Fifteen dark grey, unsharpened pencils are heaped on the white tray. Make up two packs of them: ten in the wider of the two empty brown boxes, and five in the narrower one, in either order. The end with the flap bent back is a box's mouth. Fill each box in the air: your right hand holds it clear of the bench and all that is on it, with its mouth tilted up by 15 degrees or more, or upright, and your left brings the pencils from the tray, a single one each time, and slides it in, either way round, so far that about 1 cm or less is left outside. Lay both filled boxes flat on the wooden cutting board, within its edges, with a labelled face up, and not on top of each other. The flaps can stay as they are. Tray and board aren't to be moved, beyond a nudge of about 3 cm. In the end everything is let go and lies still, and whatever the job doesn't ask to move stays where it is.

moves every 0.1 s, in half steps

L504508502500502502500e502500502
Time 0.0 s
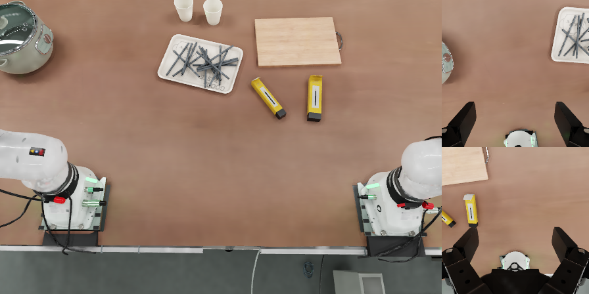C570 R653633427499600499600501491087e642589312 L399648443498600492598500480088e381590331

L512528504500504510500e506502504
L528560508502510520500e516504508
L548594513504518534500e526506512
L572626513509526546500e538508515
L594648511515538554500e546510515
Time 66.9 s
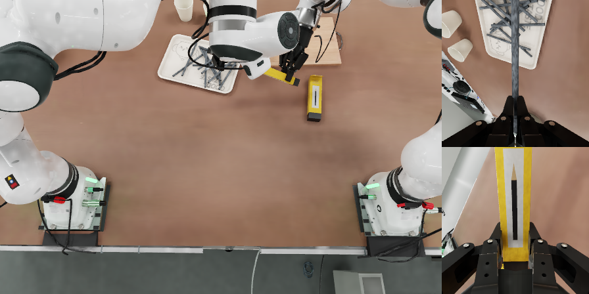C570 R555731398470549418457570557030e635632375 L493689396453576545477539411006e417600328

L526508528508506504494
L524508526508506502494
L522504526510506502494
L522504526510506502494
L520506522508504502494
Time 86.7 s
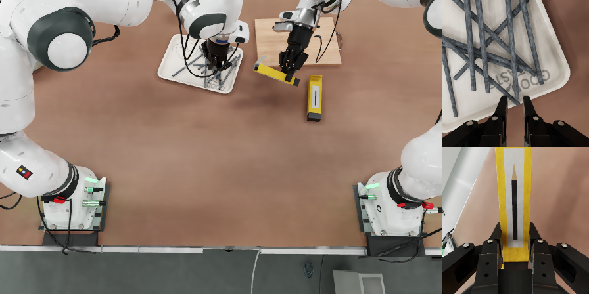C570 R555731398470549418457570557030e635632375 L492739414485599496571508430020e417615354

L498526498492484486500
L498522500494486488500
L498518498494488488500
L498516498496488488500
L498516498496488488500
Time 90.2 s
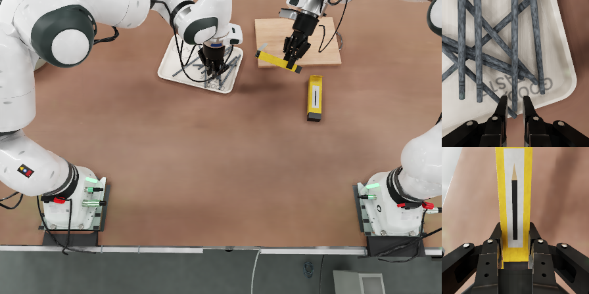C570 R558732414465562430467562572030e636629373 L491746413492599491577500436020e416617357

R547510581532508470490
R547512585534508470490
R545512583534508470490
R543512583534506470490
R545512585536506468490
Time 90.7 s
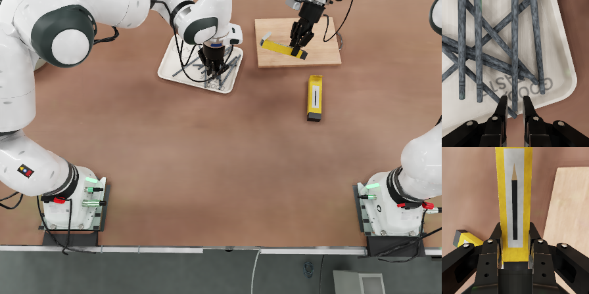C570 R565734430468578446480550584030e635626371 L491746413492599491577500436020e416617357

R543512583534506470490
R543514585534506470490
R545516587534504470490
R543516585534504470490
R543516587534504470490
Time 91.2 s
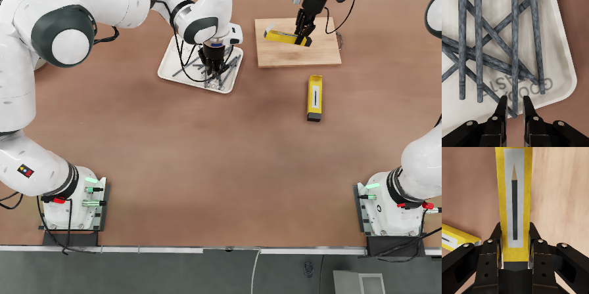C570 R571737446476591465490534594030e633625371 L491746414492599490577500437020e416617357

R543516589536504470490
R541514585534504472490
R541516587536502472490
R541518591536502472490
R537518584534500474490
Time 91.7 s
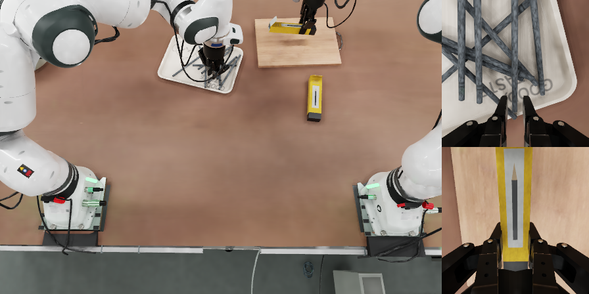C570 R577740462488598486496514599030e630626371 L491747414492599490577500437020e416617357

R531530576530500476490
R525540566524500478490
R519544556520500482490
R513548542514500486490
R508546532510500488490
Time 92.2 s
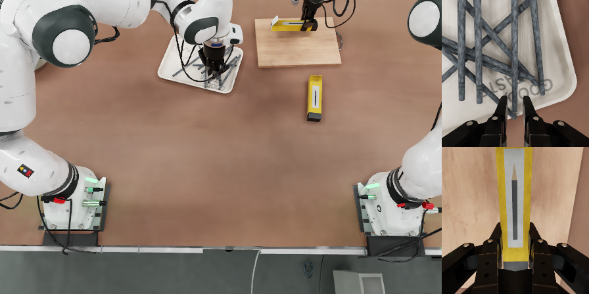C570 R581746470494600497497503600030e627628372 L491747414492599490577500437020e416617357

R508540524508500488490
R506534522506500490490
R504526520506498490490
R504522520506498490490
R504522518506498490490
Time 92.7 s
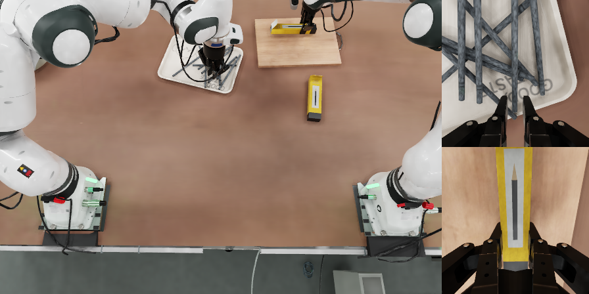C570 R581751471495600498497502600030e627631373 L491747414492599490577500437020e416617357

R504524518506498490490
R504522516506498490490
R504518516506500490490
R504516516506500490490
R504516516506500490490
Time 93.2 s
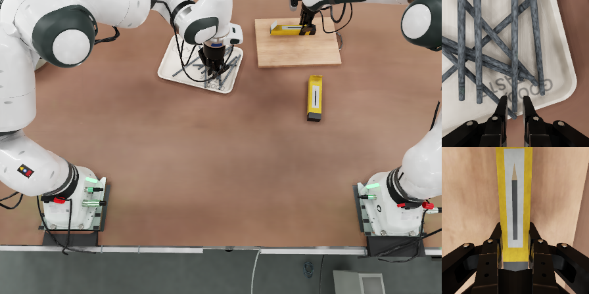C570 R581753471495600498497502600030e626632374 L491747414492599490577500437020e416617357

R504516516506498490490
R504516516504498490490
R504516514504498490490
R504516514504498490490
R504516514504498490490
R504514512504498492490
R504512508
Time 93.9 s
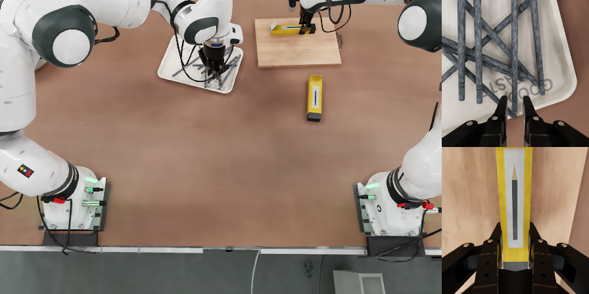C570 R581753473498600500496500600030e625633374 L491747414492599490577500437020e416617357

R504512504
R506512500
R506512500
R506512500
R506512500
R506512500
R506512500
R506512500
R506512500
R506512500
R506512500500502500520
R506512500500502500520
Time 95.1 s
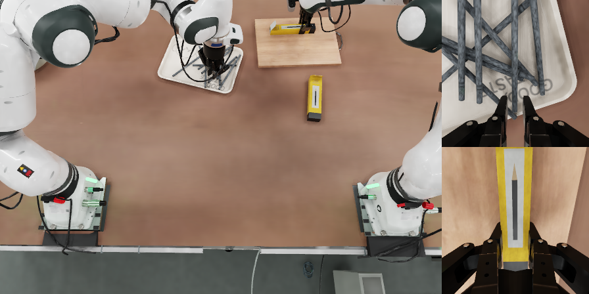C570 R581753473499600500496499600032e625634374 L491747414492599490577500437020e416617357

R506512500500502500520
R504510500500500500515
hold
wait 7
R500488498
R500476498
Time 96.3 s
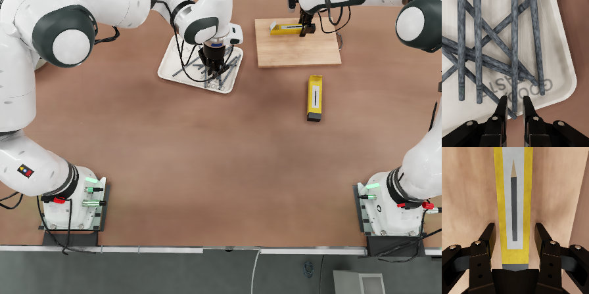C570 R582755474499600501497499600050e625634374 L491747414492599490577500437020e416617357

R500448498
R500420496
R502396484498506500525
R504382464496512498525
R507394436494524498525
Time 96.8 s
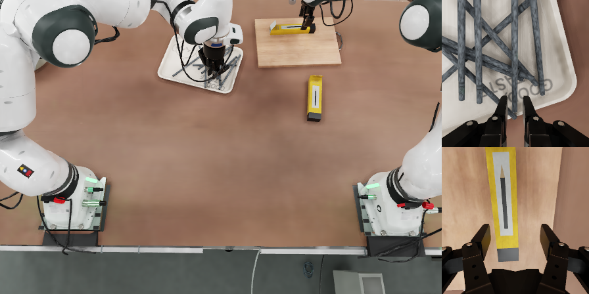C570 R581745476499600504500496600068e625630372 L491747414492599490577500437020e416617357

R509414410492532500512
R512444384492542500500
R512462368492548502500
R510472364494554504500
R512474362494556504500
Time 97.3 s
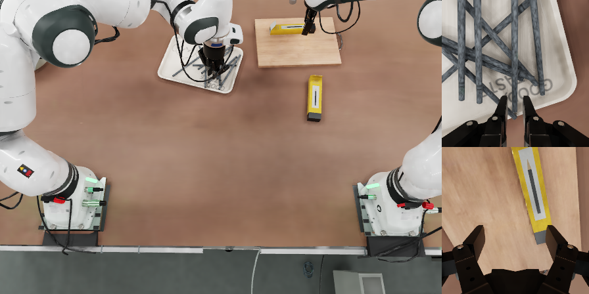C570 R581740462500600502527498596075e626618364 L491747414492599490577500437020e416617357

R516474364496556502500
R518472366496556502500
R520470368498556502500
R520470368498558502500
R520470370498558502500
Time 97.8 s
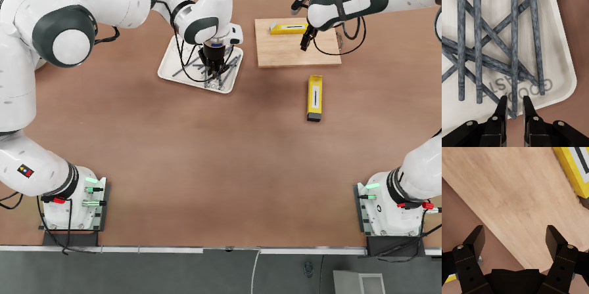C570 R582740443501600501557498582075e626608354 L491747414492599490577500437020e416617357

R520470370498558502500
R518470372498558504500
R518470374498558504500
R520472374500558504500
R520472374500558502500
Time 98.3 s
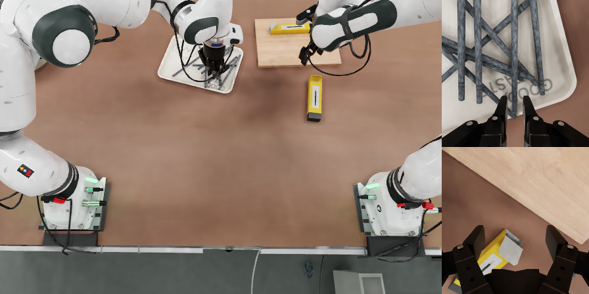C570 R584740425501600501582499557075e626600342 L491747414492599490577500437020e416617357

R520472374500558502500
R518472374500558504500
R518472376500558504500
R520472378500560504500
R522472378500560504500
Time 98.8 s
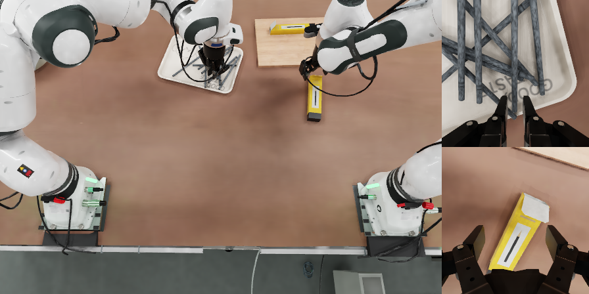C570 R585740406502600500597498526075e627595331 L491747414492599490577500437020e416617357

R520472382500558504500
R519474408500542504500
R515480416500536504500
R513486426500534504500
R511492430500532504500
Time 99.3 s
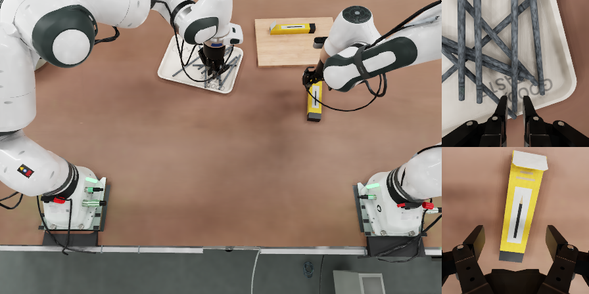C570 R587741393502600500600498501075e629592323 L491746414492599490577500437020e416617357

R509498438500528504500
R507500446500522504500
R507498456500518504500
R507496462500516504500
R506494466500514504500
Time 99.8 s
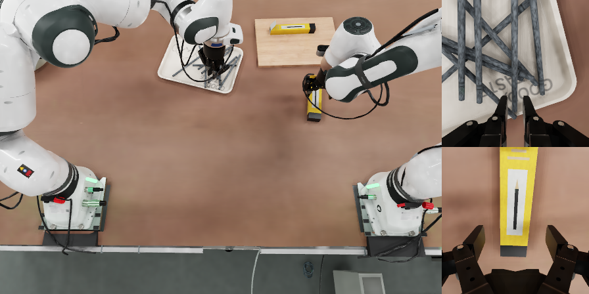C570 R587744388501600500600499492075e628591322 L491746414492599490577500437020e416617357

R504496470500510504500
R504500474500508502500
R504504476500508502500
R502502478498506502500
R502500480498506502500
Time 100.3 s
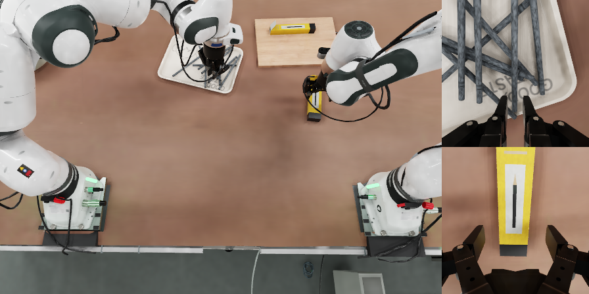C570 R588745387501600501599499490075e628591322 L491747414492599490577500437020e416617357

R502498482
R502498482
R502498482
R502498482
R500498484
R500496488
R500492494
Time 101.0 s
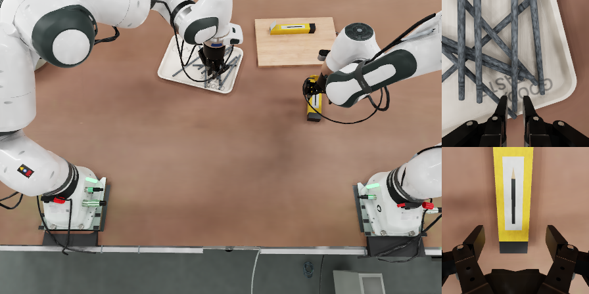C570 R587746385500600499599500488075e628591322 L491746414492599490577500437020e416617357

R502492498
R502490500
R504490500
R504492500
R504494498
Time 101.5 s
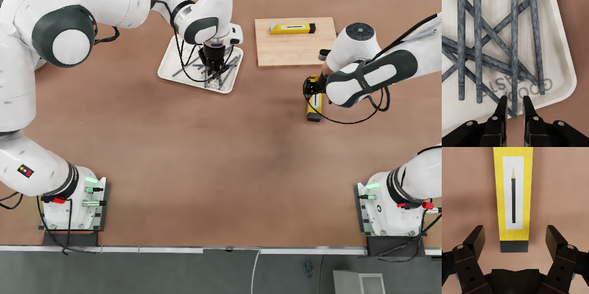C570 R587745385500600500599500487075e629591321 L491746414492599490577500437020e416617357

R504496498
hold
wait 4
R500510500
R500520500
R500540500
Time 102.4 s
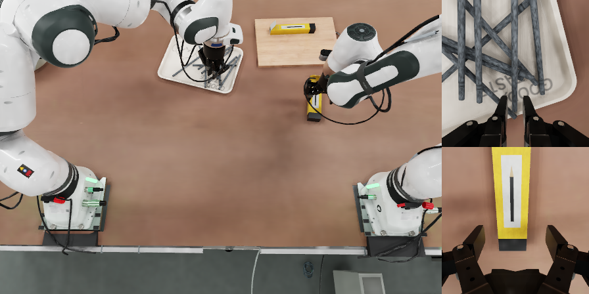C570 R588745384500600500599500487075e629591321 L491746414492599490577500437020e416617357

R498560502
R496574506
R496582508
R498572510
R496558512
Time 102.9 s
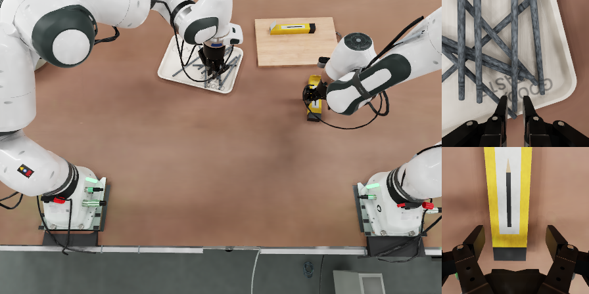C570 R589753383500600499599500488075e626593327 L491746414492599490577500437020e416617357

R494540514500500498484
R492528516502500498484
R492522518502500500484
R492520516
R494520516
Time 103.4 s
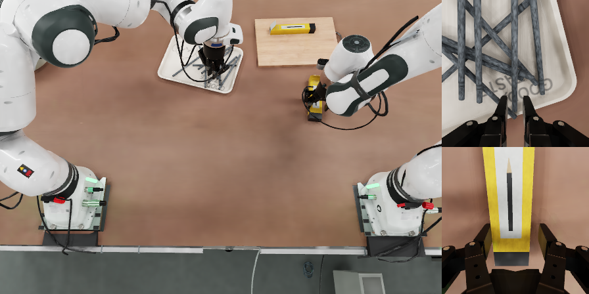C570 R588755383500600499599500488058e625594330 L491746414492599490577500437020e416617357

R494522514
R496520512
R496518508
R496512506
R498504504
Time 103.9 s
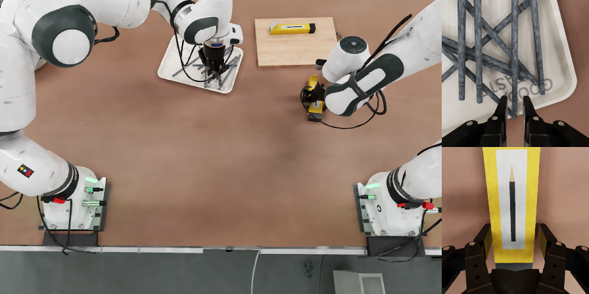C570 R588758385500600500599500488058e624596334 L491746414492599490577500437020e416617357

hold
R500494498500500500460
R502494498500500500460
R502494496500500498460
R502494496500500498460
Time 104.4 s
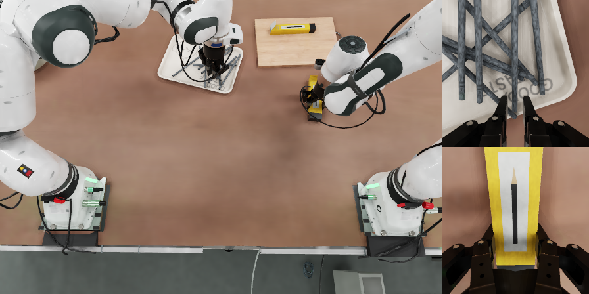C570 R587758385500600500599500488045e624596334 L491746414492599490577500437020e416617357

R502494496500500500460
R502494496500500500460
R502494496
R502494496
R502494496
R502494496
R502484496
R502474496
R502450496
R502430494
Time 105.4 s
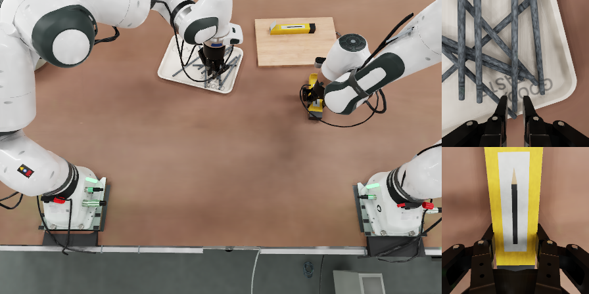C570 R587755385500600500599500488045e625595331 L491746414492599490577500437020e416617357

R500418496502494504490
R498412498504486506490
R496428498508476512490
R494446500510470516490
R490466502510464520490
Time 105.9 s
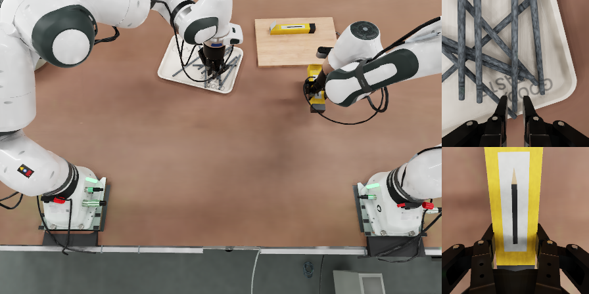C570 R584742386494600503600506499045e629591318 L491746414492599490577500437020e416617357

R482478506512460522490
R476484510512458524490
R474486512512458524490
R476484516512456526490
R474482520512456526490
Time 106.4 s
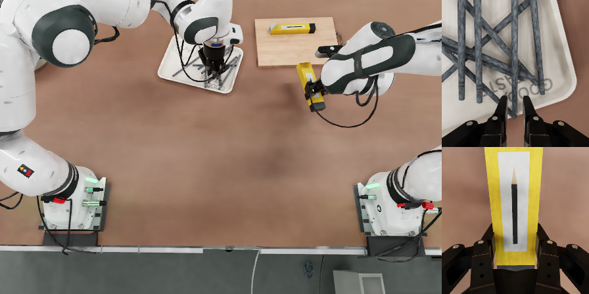C570 R580739386477597504594521527045e630590315 L491746414492599490577500437020e416617357

R470480524510456526490
R468480524508456528490
R464480522504456528490
R464480524502456530490
R464482524500456528490
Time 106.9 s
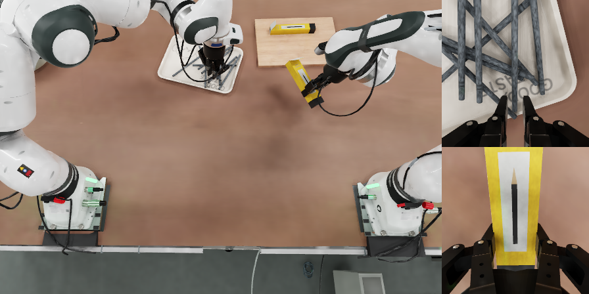C570 R575735388460592498577534554045e631590316 L491746414492599490577500437020e416617357

R466486526500454528490
R470494530498456528490
R472502532496456528490
R474510536494458526490
R475518538494458526490
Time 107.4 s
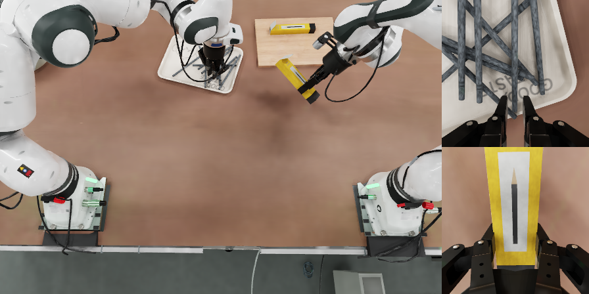C570 R569730388447583483551547572045e631591321 L491746414492599490577500437020e416617357

R477522538492456524490
R479526538490456522490
R481526538490454520490
R483528538490452520490
R485528538488452520490
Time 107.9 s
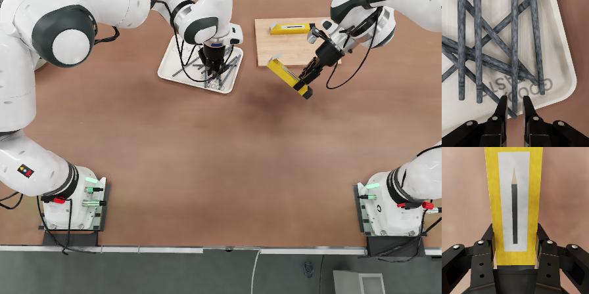C570 R563729390443573463521557580045e627596333 L491746414492599490577500437020e416617357

R487528538488452518490
R487530538486452518490 L500502500
R486530536486452518490 L500506500
R484530536484450518490 L500512498
R484530536484450518490 L498518498
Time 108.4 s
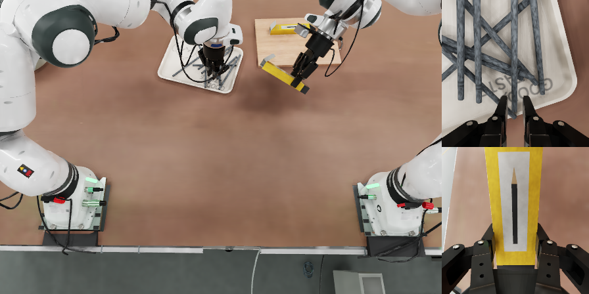C570 R559728392451563441490564576045e622604348 L491747413492599490577500437020e416617357

R484530534484454518490 L498526500
R486532534484460516490 L500528500
R490532532486464514490 L500530502
R496532528490474510490 L502526506
R498530528490476510490 L502528508
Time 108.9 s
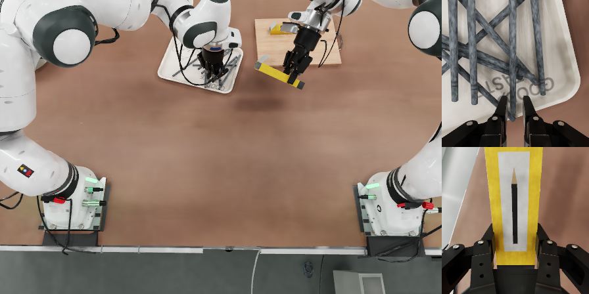C570 R556728394462555426469568566045e618615359 L490750412492599490577499437020e416617357

R498526524490474510490 L502528508
R500524524490478510490 L502528508
R500526524492480508490 L502526508
R502530524492484508490 L500524510
R506530520494488508490 L500520510
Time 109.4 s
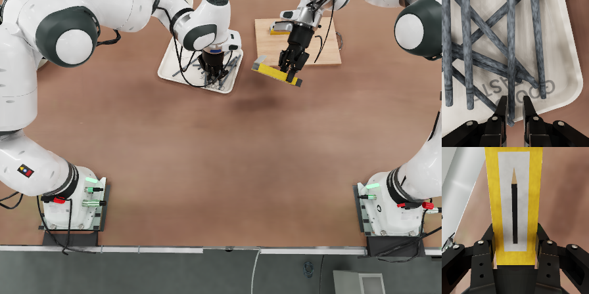C570 R554728395469551419460570559045e616622364 L491752411493599489578499437020e417618358

R508530520496492506490 L500516512
R510528518496496506490 L500514512
R510526516498496504490 L500514512
R510524514498496504490 L500514512
R508522512 L502512510
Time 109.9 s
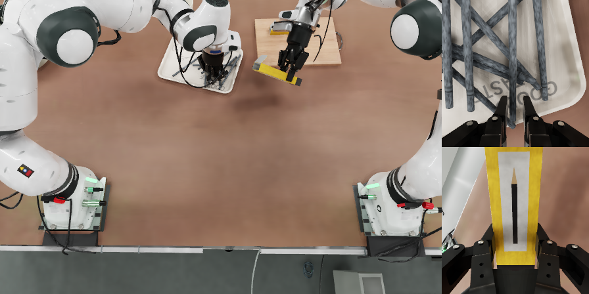C570 R555730397471550418457570558045e616625366 L490753412492599490577499437020e417619358

R504518508 L502510510
R502510504 L504506508
L506502506
R498498498 L506498504
R498494496 L504498502
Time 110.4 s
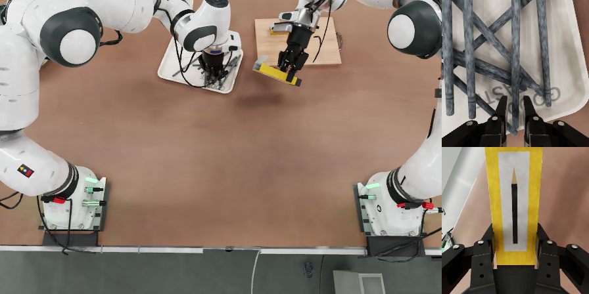C570 R555732398470548418456570557045e616628369 L491754413493599490577500437020e417620359

R500496496
R502496496
R502496496 L498500496
R502496496 L498500496
R502496496 L498498498
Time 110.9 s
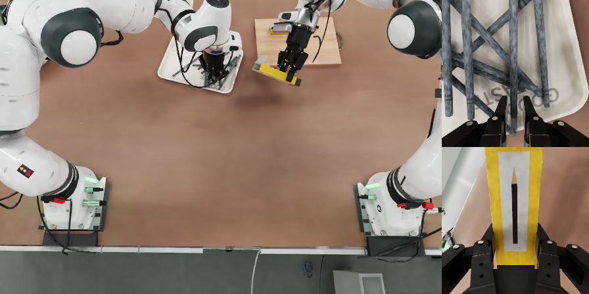C570 R555732398471548418456570557045e616628369 L491754413493599491577500436020e418620359

R502496496 L496498498
R502496496 L496498498
R502498496
R502498496
R502500496
R502502496
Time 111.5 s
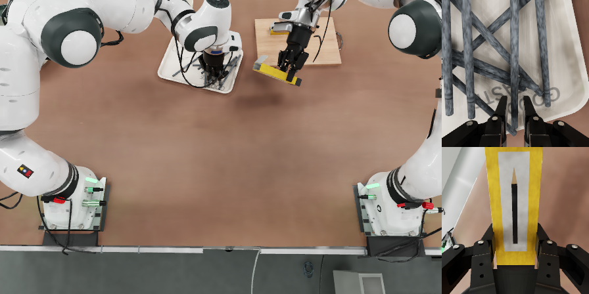C570 R555731397471549418456569557045e616627368 L491754413492599490577500437020e418620359

hold
hold
hold
R500502504
R498502504
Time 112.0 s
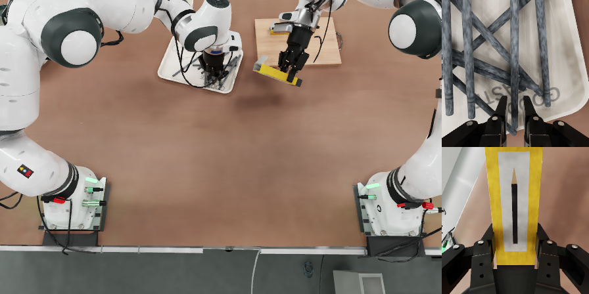C570 R555731397471549418456570557045e616627368 L491754413492599490577500437020e418620359

R498502504
R498502502 L500498500500500500480
L500498500500500500480
L500498500500500500482
L500498498500500500493
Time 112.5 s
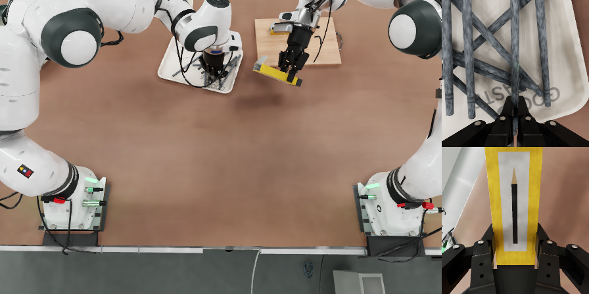C570 R555731397471549418456570557045e616627368 L491754413492599490577500437007e418620359

L500498498500500500493
L500498498500500500493
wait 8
L498494500
L498488500
L498466498
L498448498502502500493
L498426494506510504493
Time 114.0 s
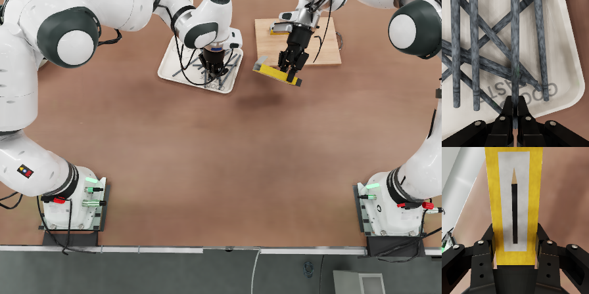C570 R555732397471549418456570557045e616627368 L491749414491599491577501436007e417618357

L498410490510516508493
L494412484516524516493
L492418480522532520493
L490428478526536524493
L488436478528536526493
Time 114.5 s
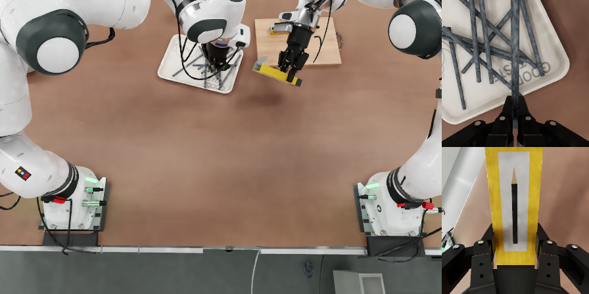C570 R555732397471549418456570557045e616627368 L491733411480598506564517425007e416610349

L486440482528536530493
L484442486526536530493
L486442488524536532493
L488442490522538532493
L488440488518540532493
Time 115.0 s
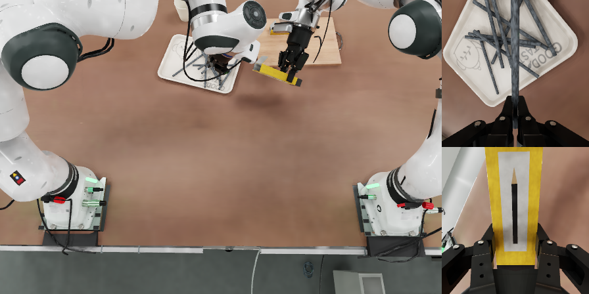C570 R555732397471549418456570557045e616627368 L490720408465589528541542419007e418605340

L490438488512542532493
L488430486504546532493
L488424484498548532493
L490418482494550534493
L490416480490550534493
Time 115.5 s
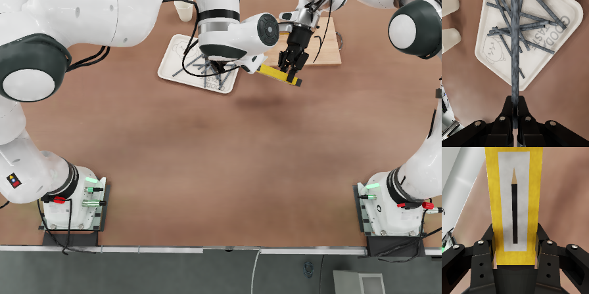C570 R555732397471549418456570557045e616627368 L489705405457580542510550414007e417602333

L496420478488550534493
L502424478488548534493
L514440482488540530493
L524454486490534524493
L532476496492524518493
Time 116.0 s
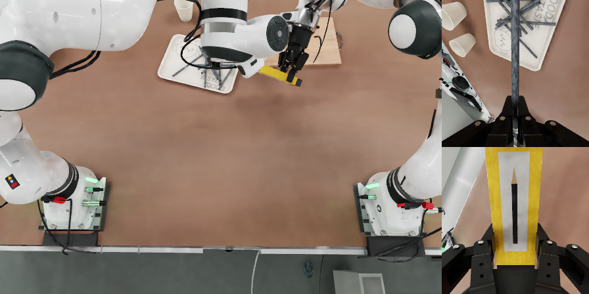C570 R555732397471549418456570557045e616627368 L489691400454574548482545413007e415599328

L532494502494518512493
L530506506494512508493
L526514508494510508493
L522516508494508506493
L520518508494508506493
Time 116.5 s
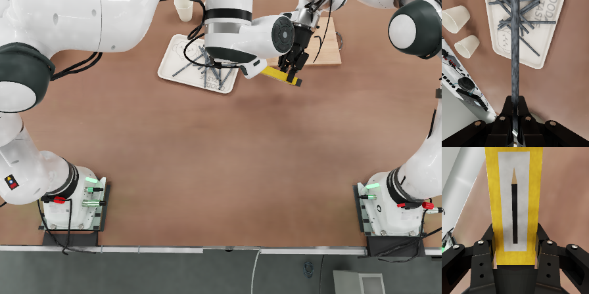C570 R555732397471549418456570557045e616627368 L491689400453573550478545413007e416599328

L520516508494508506493
L518516506494508506493
L518516506494508506493
L516514506496506504493
L512512504
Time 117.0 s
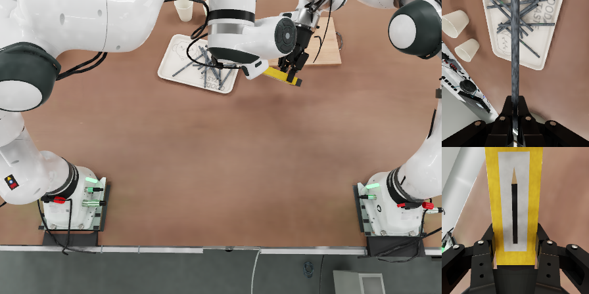C570 R555732397471549418456570557045e616627368 L492691400453573550475543413007e417600329

L506506502
hold
L498496500
L498494500
L496496500
